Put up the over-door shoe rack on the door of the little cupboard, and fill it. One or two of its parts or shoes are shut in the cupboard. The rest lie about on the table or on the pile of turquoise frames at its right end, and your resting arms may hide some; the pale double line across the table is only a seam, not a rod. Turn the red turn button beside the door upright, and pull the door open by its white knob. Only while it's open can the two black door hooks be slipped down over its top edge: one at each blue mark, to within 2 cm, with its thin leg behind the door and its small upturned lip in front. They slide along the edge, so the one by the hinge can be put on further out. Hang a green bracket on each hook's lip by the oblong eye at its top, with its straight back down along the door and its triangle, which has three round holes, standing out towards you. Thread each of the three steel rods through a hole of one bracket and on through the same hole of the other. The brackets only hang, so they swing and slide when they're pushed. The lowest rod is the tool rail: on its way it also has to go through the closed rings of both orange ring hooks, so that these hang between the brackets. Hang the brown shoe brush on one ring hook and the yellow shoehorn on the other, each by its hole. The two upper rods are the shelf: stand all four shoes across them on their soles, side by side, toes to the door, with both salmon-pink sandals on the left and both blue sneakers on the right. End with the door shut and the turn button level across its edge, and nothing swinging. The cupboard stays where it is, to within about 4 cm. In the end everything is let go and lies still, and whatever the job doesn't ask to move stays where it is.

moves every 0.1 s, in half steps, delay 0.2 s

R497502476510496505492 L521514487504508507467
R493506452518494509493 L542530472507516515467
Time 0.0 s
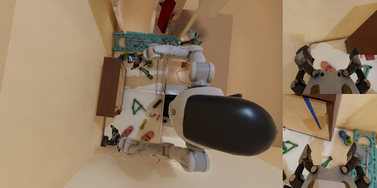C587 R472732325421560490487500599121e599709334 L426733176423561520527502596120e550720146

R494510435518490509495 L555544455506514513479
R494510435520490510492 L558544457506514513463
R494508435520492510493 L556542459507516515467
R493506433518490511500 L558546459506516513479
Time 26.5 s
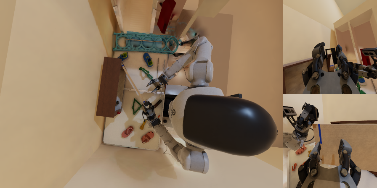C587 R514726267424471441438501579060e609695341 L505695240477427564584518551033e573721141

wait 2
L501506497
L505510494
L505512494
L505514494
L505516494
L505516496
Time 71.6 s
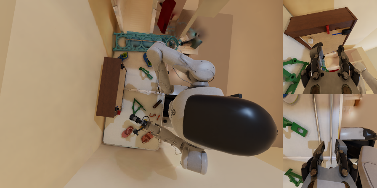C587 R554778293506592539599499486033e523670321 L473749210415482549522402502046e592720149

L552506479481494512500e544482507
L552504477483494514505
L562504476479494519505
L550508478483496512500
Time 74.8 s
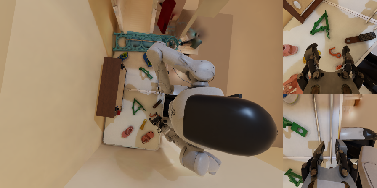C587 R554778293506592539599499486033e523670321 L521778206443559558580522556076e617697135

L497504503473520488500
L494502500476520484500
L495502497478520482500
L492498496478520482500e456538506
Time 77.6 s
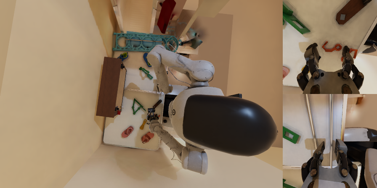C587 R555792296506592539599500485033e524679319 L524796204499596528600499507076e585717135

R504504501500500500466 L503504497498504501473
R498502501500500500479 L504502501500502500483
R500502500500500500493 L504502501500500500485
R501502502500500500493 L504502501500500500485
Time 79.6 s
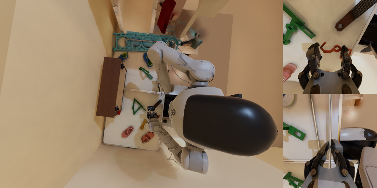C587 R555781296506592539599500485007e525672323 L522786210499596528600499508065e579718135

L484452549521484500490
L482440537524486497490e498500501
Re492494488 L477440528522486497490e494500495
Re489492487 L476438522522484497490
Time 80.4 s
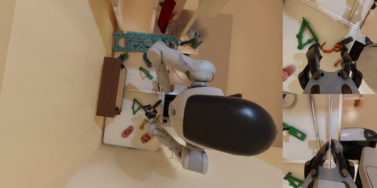C587 R555781296506592539599500485007e523671321 L516766226493583555595489528065e581719138

R477482493501496502493 L484454497525482494490
R452466486504494505493 L490468495520486496490
R435456481504492507493 L492474494520486496490
R458472486502494506493 L494482495513490496490
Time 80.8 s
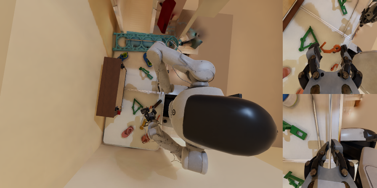C587 R553779296505591540599500486007e523669321 L513756228489572569591479536065e584718136

R458472486502494506493 L494488495513492500490
R450462487503492503493 L493482498519492507490
R435456481504492507493 L497482497521492506490
R457470489504496505493e490466480 L499490496513494502490
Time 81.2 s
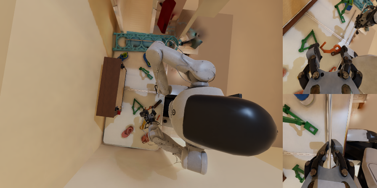C587 R544772293501591542600504491007e521663318 L511752228484563576588474540065e589716135

R458472486501494504493e493466483 L499494496513496507490
R445464486502492506493 L496492501517496514490
R434458483502490508493 L498496501517496514490
R454472487501494504493 L500500500511498507490
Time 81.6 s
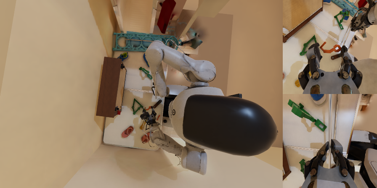C587 R535765290496590544600506496007e519656315 L510748228478551583588475540065e594714134

R452474488501494502493 L500502500509500510490
R443468486501490502493 L497498503514500517490
R429462482499488504493 L499500503516500516490
R452474488499492503493 L500502500509500510490
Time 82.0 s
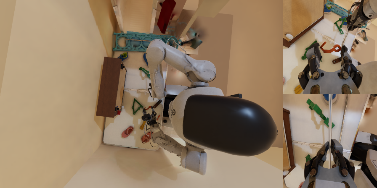C587 R525759288492589544600507502007e519650314 L509747229472540587590480538065e598712134

R450480488496488501493 L500504500508500512490
R441480485492482496493 L499500504512500519490e493494483
R428476483489482497493 L502504506514502519490e487496479
R430482484486480494493 L502506506513504521490
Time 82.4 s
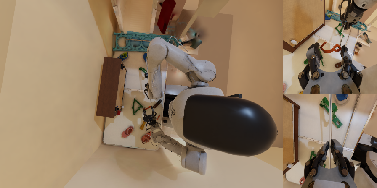C587 R515754285489590542599506512007e520644315 L508745230468529590592488537065e599711134

R438490488485480492493 L497504505514502523490
R450494493488486495493 L499504504512502519490
R458494494491488497493e509510522 L499504504509502514490
R467496494492488494493e509514520 L497504505508500512490
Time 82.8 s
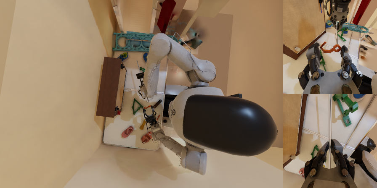C587 R503752282489594531596503527007e523641318 L508745231466514593594499535065e597711132

R475500493492492494493 L499502503507500510490
R479500494495494497493 L499504503505502509490
R480500496495494497493 L499502503504500507490
R482500497495494497493 L499502503504500507490
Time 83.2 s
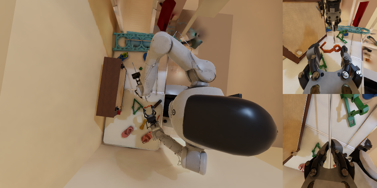C587 R497751281490596525594501534007e524641321 L508745232466505594594506534065e595712132

R483500499495496497493 L501502502504502507490
R491500499 L497500505510502518490
R496500499 L496500508517502528490
L497504505512502517490
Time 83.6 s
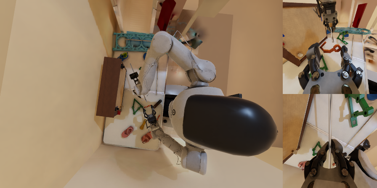C587 R494751280491597522593500538007e525642322 L507744233466499594593511534065e593713132

L497506503
hold
hold
hold
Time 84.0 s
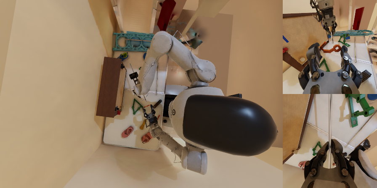C587 R494751280491597521593500538007e525642322 L507744234468489594592519534065e589715134

L495496504
L489494506
L491494505
L491494505
L489494506
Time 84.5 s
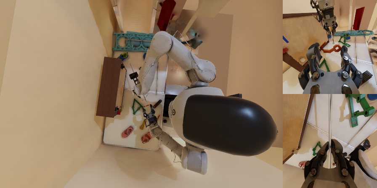C587 R493751280491597521593500538007e525642322 L506744234468490594592519534065e589716134

L491494505
L492494507
L490494507
L492494507
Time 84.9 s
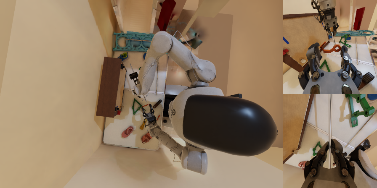C587 R493751280491597521593500538007e525642322 L504743235468490594592519534065e588716135

L494496508
L495500512
L495502510
L495502510
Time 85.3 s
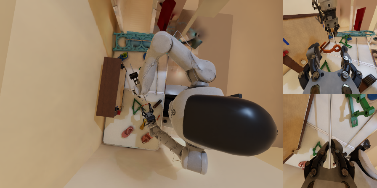C587 R493751280491597521593500538007e525642322 L503742237468489594592519534065e587717136

L495502512
L497502509
L497502509
L495504512
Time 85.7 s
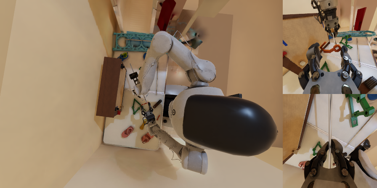C587 R493751280491597521593500538007e525642322 L502742239468489594592519534065e586718138

L497502509
L497502505
hold
hold
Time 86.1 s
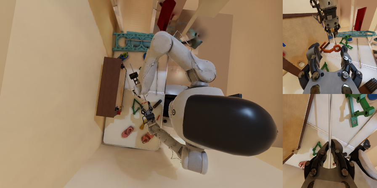C587 R493751280491597521593500538007e525642322 L501743241468489594592519534065e585719139

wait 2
R503498489 L497502505
R506496479 L495502510
R510496478 L495500512
R508498487 L498500507
R507500489 L499500504
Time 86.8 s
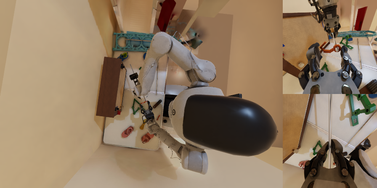C587 R494750278491597521593500538007e524642321 L500743242468489594592519534065e584719140

R507498487 L498502507
R508498485 L499502509
R508498485 L498500507
R508498485 L498500507
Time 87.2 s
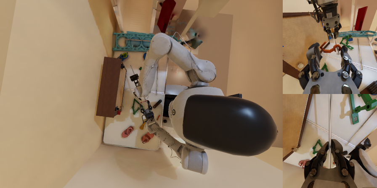C587 R495750276491597521593500538007e523642319 L500743243468489594592519534065e584720141

R507498489 L498500507
R505500494e499510503
Re499512504
hold
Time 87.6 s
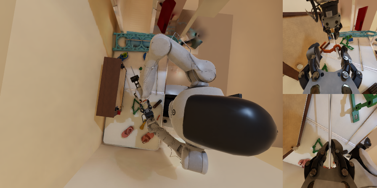C587 R496750274491597521593500538007e523642318 L499744245468489594592519534065e583720142

hold
hold
hold
L502500499500500500520
L502500499500500500520
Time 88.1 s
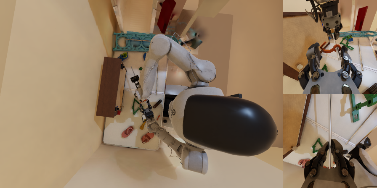C587 R496750273491597521593500538007e523643319 L499744245468489594592519534065e583720142

L500500500500500500516
hold
hold
hold
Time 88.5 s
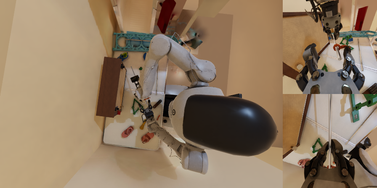C587 R496750273491597521593500538007e523643319 L499744245468489594592519534084e583720142

hold
hold
hold
hold
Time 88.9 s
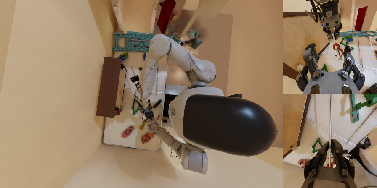C587 R496750273491597521593500538007e523643319 L499744245468489594592519534084e583720142

hold
hold
hold
hold
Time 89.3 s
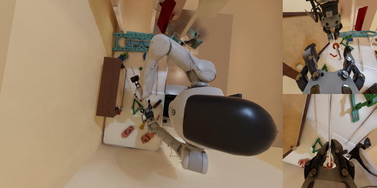C587 R496750273491597521593500538007e523643319 L499744245468489594592519534084e583720142

hold
hold
hold
hold
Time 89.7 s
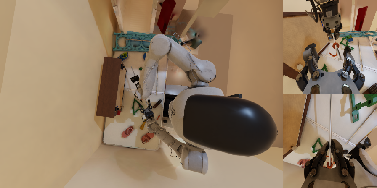C587 R496750273491597521593500538007e523643319 L499744245468489594592519534084e583720142

hold
hold
hold
L512496471
